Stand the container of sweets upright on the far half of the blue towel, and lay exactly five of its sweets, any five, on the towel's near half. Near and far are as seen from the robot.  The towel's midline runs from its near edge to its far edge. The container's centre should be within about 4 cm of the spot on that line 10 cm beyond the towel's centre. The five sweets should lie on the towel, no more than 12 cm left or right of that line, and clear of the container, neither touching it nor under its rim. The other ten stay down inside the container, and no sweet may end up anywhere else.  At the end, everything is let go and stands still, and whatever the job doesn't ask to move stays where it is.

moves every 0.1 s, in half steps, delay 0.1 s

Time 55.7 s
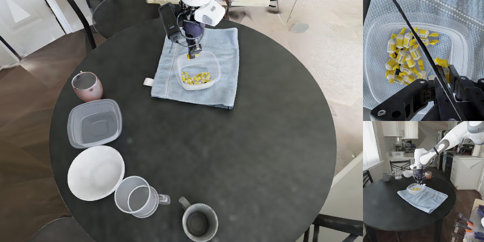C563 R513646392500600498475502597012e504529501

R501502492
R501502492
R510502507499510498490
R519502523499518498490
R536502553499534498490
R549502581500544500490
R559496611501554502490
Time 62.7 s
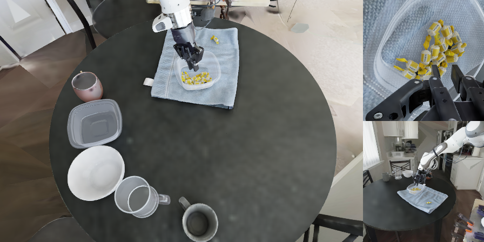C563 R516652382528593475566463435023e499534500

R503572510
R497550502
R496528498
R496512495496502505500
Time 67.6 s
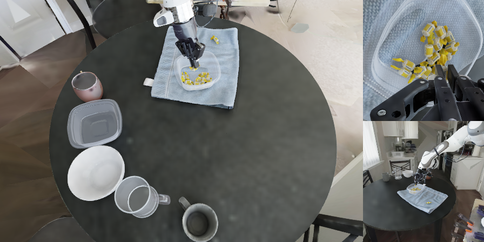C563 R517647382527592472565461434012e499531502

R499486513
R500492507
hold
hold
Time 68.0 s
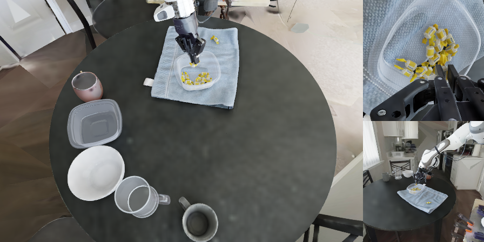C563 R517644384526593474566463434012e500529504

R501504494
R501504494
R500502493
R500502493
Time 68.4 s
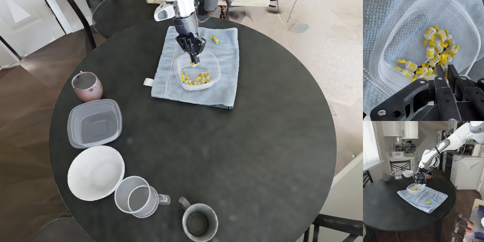C563 R517644384526593474565463434012e500528504

R498504494
R498504494
R498504494
R498504494
R497504517501500502490
R497504540502500503490
R493504579506500508490
R492502615508502511490
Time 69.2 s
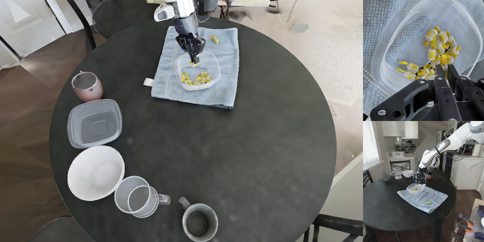C563 R517646386526593475565464433012e500527505

R491494650512502516490
R492490675514502519490
R491488690515502521490
R488488697515502524490e578398604
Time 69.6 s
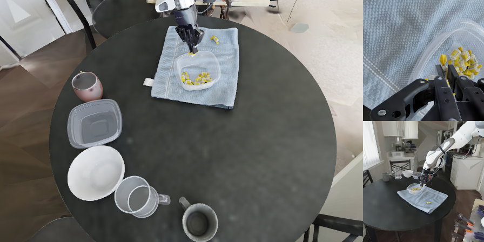C563 R516647403523595481566470431012e503520512

R486492701515502524490e590406603
R483498701515504524490
R482534679517504527490
R483564656520504530490
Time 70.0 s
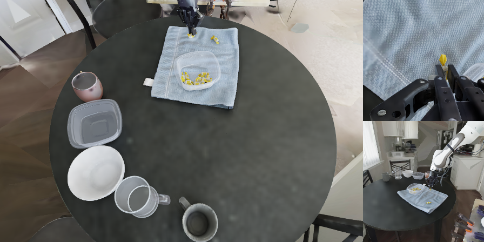C563 R515647428516598488567480429012e510510524

R486584607518502529490
R495592561515502524490
R499578526507502517490
R504564505504504509490
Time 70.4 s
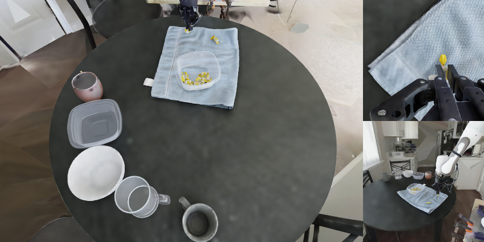C563 R513657444504600498569496427012e515507524

R504544495502504506490
R499528488e472522478
R498516487497502502514e473518490
R496512488497500502512
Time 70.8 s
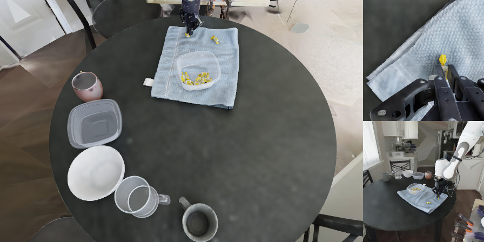C563 R513665446500600501568501427012e513511518

R499506491497500500512
R499500491
R501476492495502496500
R501452492491502494500
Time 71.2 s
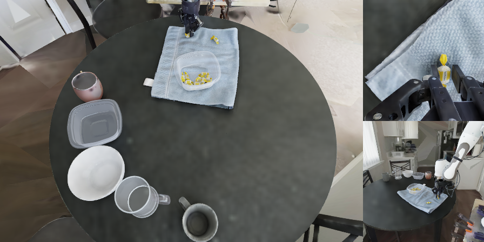C563 R513665445500600501568500427024e512511519

R500420480483502487500
R497394472479502485500
R495408439479500488500
R495434409481500491500e475506516
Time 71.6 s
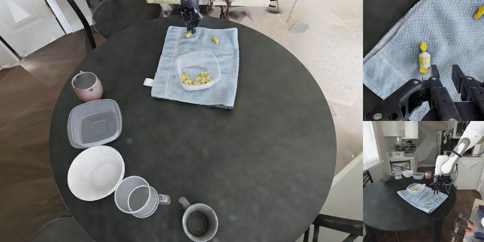C563 R515657440508599494566490425024e511509524

R505468378486498491500e443538473
R513486349487500485500
R516502332486502481500
R516514325487502479500
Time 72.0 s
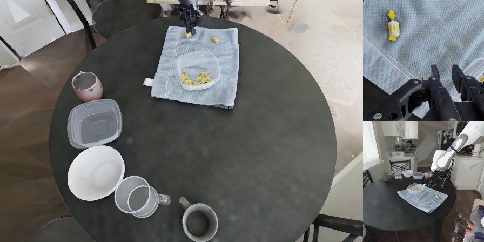C563 R514646422512598482565479427024e508511524

R514522323489502481500
R513524322489502481500
R511522336489502485500
R509520350491502487500
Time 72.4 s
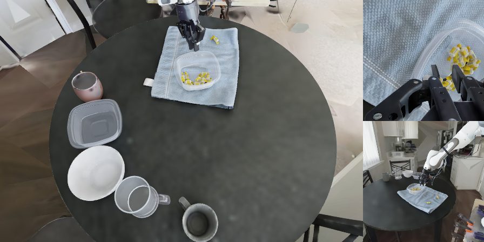C563 R516645398520594474562467429024e499522513

R506520379493502490500
R504516403495500494500
R500514436
R497510462
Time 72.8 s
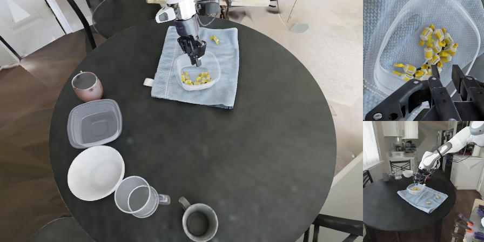C563 R518647382526592470559460429024e495532505

R496508478
R496506488
R499504491501498504500
R500504493499496506500
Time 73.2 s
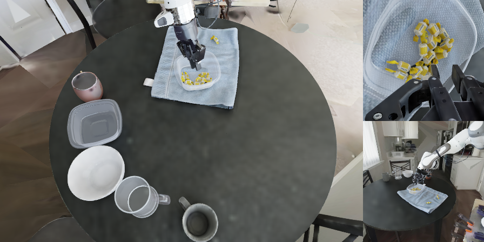C563 R517647379527591469558459429024e494535503

R500504493
R501504494
R500504497
hold
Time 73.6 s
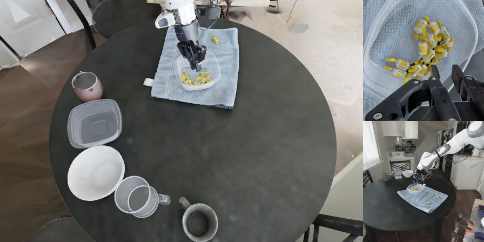C563 R518648378526592469560460431024e495536502

hold
hold
hold
hold
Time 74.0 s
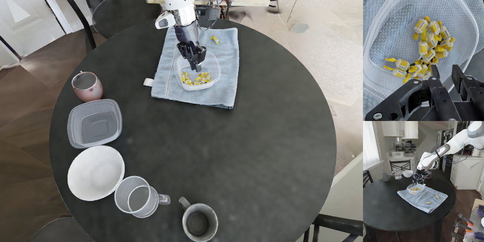C563 R517648378526592470560460431024e495536502

R509514509504494502500
R519532516505488504500
R523552518505486504500
R522566513502488503500
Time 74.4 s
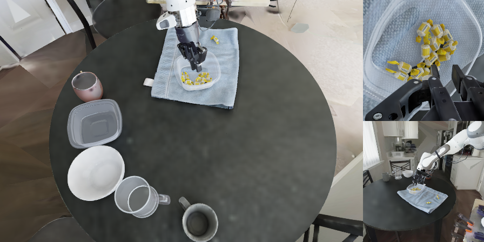C563 R518650379525593472562462431024e495537501

R514570509501490502500
R507568502498494501500
R502544493494496499500
R500524490494496499500
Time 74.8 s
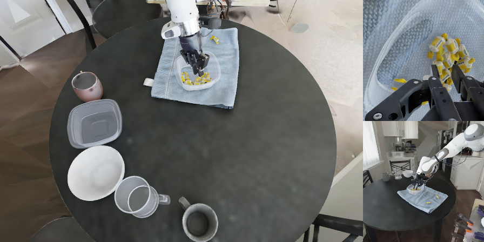C563 R521660382525594476565465432024e495540498

R499506488494496499500
R499498488494496499500
R500496490496496501500
R501496492496496501500
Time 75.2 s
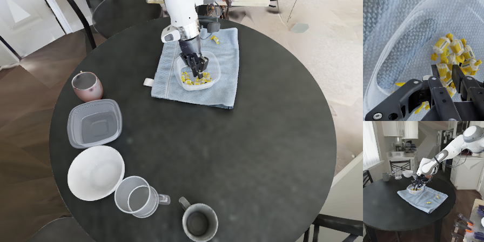C563 R521663382525594476565465432024e495543497

R502506493
R502518496
R502524499
R499526498
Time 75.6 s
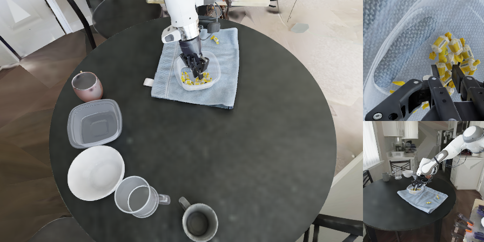C563 R521663381525593475566464434024e495543497

R499518498
R498510497
R499506498
R499506498
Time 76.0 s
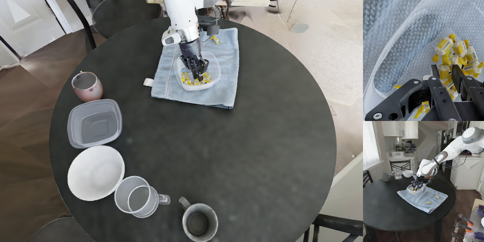C563 R521665381526593475566464434024e495544496

R499506498
R499506498
R500506500
R500506500
R500504500
R503504500
R503504500
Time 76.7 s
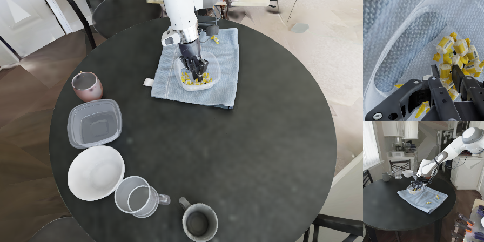C563 R521666381526593474566464434024e495545496

R501504502
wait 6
R501504502500500500475
R501504502500500500475
R501502502500500500479
R502500503500500500488
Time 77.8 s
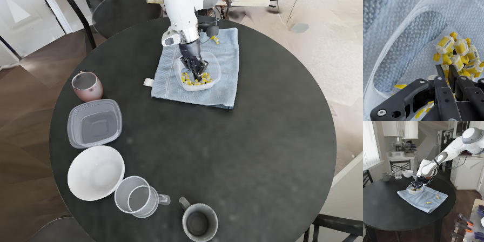C563 R521666380526593474566463434012e495545496

R501492504502500499488
R501484504502500499488
R501448504
R501410504
R501372504
R493342508
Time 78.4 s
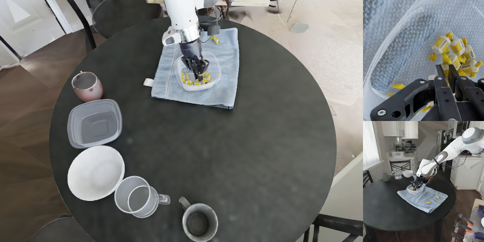C563 R522663379526593473566462435012e495544497

R491366514
R491406521
R494446526
R501470529
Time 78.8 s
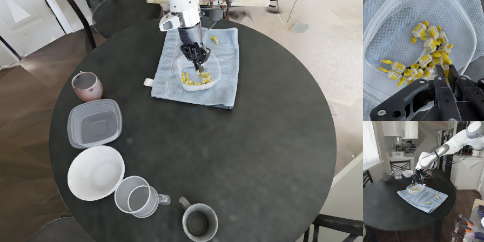C563 R520648377526593473566462435012e495537500

R503476528
R499474523
R497476517
R497482510
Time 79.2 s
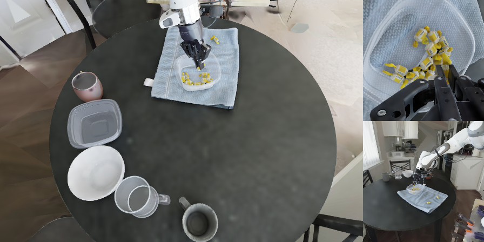C563 R521646380527593474565463434012e495535502

R500492503
hold
R502504496
R501506494
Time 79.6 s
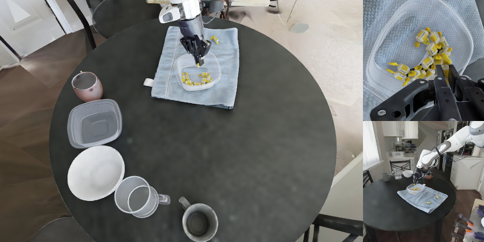C563 R521644381526593475566464434012e496533504

R501504494
R500504493
R500504493
R500504493
R500504493
R500504493
R503504518500496503490
R505504541502492506490
R509504583505486511490
R509502620507480517490
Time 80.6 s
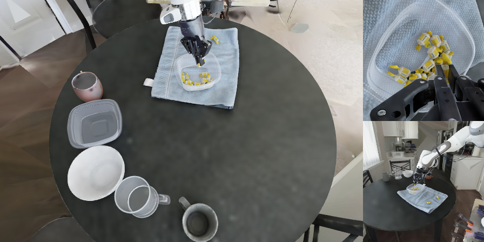C563 R522646383526593476567464435012e496532504

R509496657509476523490
R507492683511472529490
R508492697512470531490
R507496706512468533490e566392603
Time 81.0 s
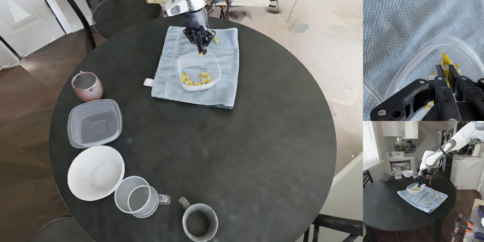C563 R524647398524595483575470441012e497526510

R501528688513466535490e562418571
R496560667513464538490
R493586616512468533490
R495596571510472530490
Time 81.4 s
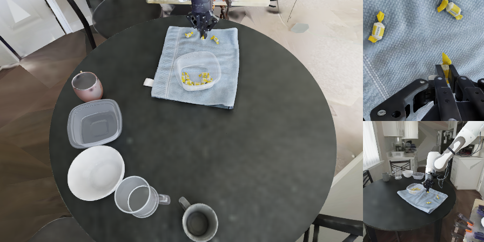C563 R527650423513599494588485454012e503515520

R494580532507480522490
R499562508503488515490
R500540497500494507490
R496524488
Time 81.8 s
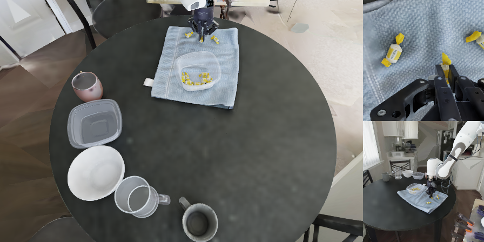C563 R527663434502600501594499467012e506517514

R495516486495502504514
R495512486495502504509
R497506490497502502509
R500500490
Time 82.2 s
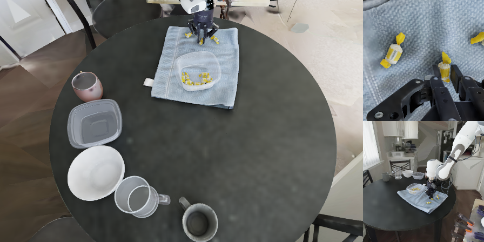C563 R526665433501600501595500468021e506518513

R499474488498498507500
R499450491497492512500
R493418478498482521500
R482392471501472529500e552450541
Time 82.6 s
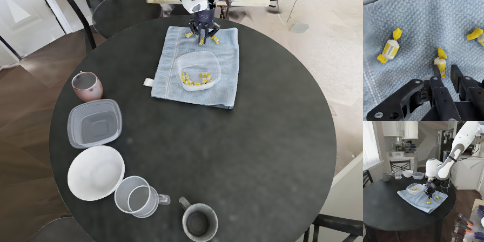C563 R527663432500600500596501471021e507517513

R464400430503470535500e531478509
R451422392503468535500
R443454358502470533500
R445484337503470528500
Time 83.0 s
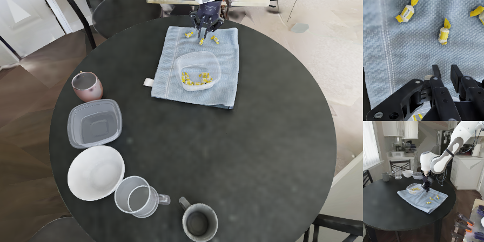C563 R524649422484599500598516486021e512514513

R447508326503472525500
R448522320505472524500
R452526329505476521500e479626387
R455524340504478519500e489624397
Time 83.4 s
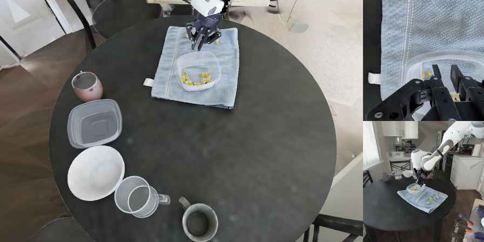C563 R516646399471596497596529501021e511523502

R463518368502484516500
R467514390501488514500
R476508426500494510500
R483500450499496508500
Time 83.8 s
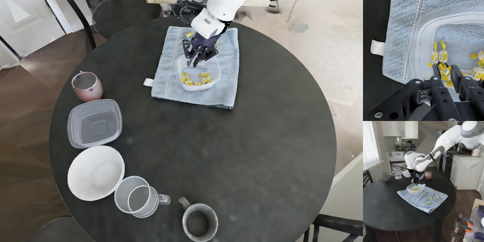C563 R512648384466594496594534509021e510535492

R488496469498498507500
R489492478498498507500
R490490483499498508500
R491490484499500508500
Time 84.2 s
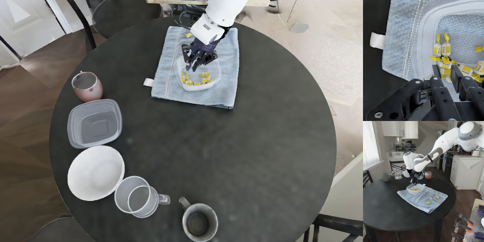C563 R511649380465594496593535511021e510539489

R493494488499500506500
R497498490
R496500495
hold
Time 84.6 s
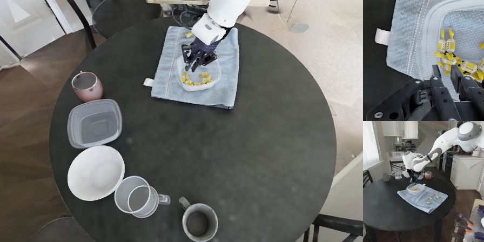C563 R511648378463593496592537511021e511540488

hold
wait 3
R499516516
R495530531
R494552536
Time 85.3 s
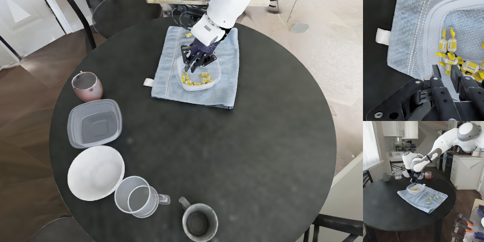C563 R510649378462593496592538511021e511541488

R498570538
R501574529
R504572519496502495500e473528497
R505550511496502495500e476522501
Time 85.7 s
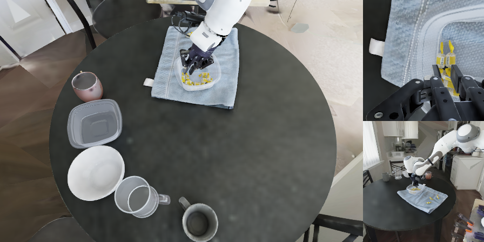C563 R509658382461592498591539512021e510542487

R506528505495502494500
R508510501494500492500
R509498499492500493500
R509496499494500495500
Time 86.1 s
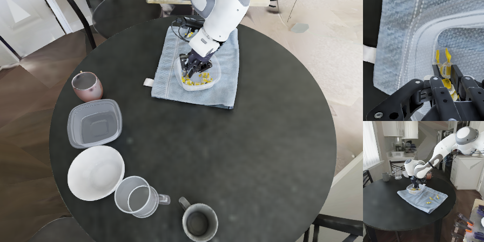C563 R508663383461592498591539511021e509545487

R508498501495500494500
R508510504
R505520506
R503526508
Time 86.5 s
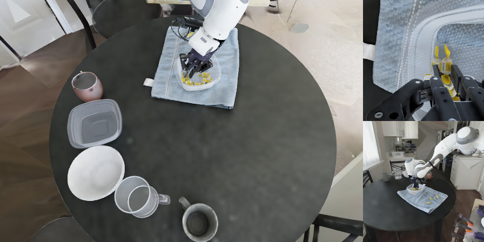C563 R509662382463593496592538510021e508545487

R504528505
R502522503
R501514502
R500508500
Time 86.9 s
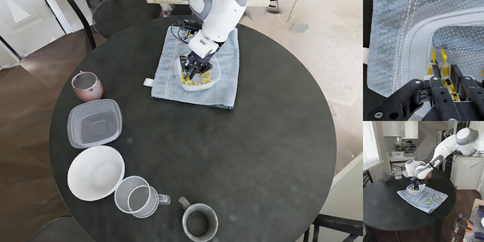C563 R509665383463593496592537511021e507547487

R500506500
R500506500
R498506501
R498506501
R500506503
R500506503
R500506503
R500504503
R501504502
R501504502
R501504502
R501504502
R501504502
R501506502501500502479
R501506502501500502479
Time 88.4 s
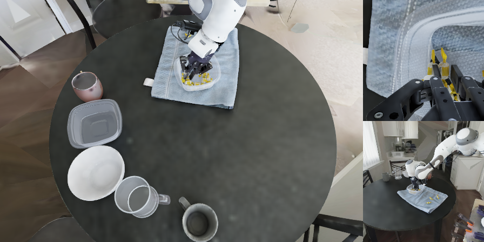C563 R509666383464593496592537510020e507547487

R501506502501500502481
R502504503500502500487
R502496503500502500487
R502488503500502500487
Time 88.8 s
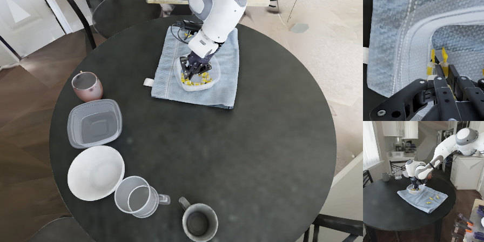C563 R509666383463593495592537510013e507547487

R502450503
R502414503
R502376503e494440536
R500344507e496426545
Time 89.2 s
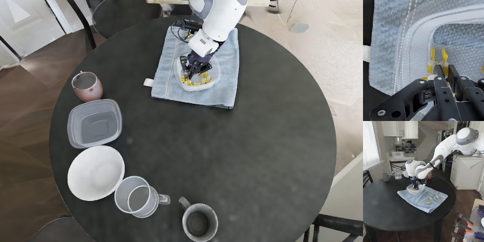C563 R509665382463593495592537510013e507546487

R497368517
R497406522507498502490
R499444526508496501490
R502468526508496501490
